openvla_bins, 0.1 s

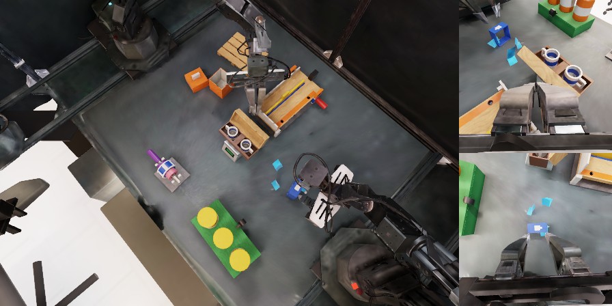R 200 98 721, -36 -1 93, 59 -77 23, 32. L 73 -115 757, 4 95 31, -100 5 -2, 0. Camera 793, -1 -29 -96

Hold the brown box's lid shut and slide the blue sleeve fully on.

128 128 128 128 128 128 117 128 128 128 128 128 128 0
